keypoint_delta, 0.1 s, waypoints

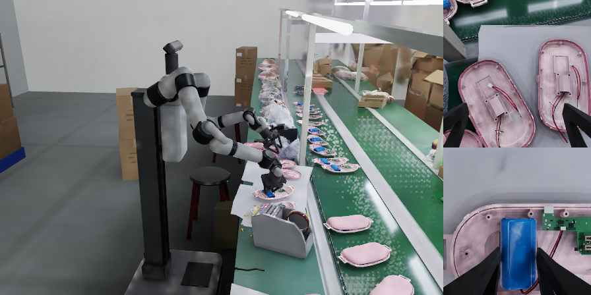R 220 807 1625, -16 90 40, 93 0 36, 34. L 308 726 1967, 64 74 -21, -32 0 -95, 89. Base. Camera 842, 0 34 94, 100 0 0

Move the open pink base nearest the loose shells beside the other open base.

R502499502530500512467500488 L500499499502501502501500502 B500500500
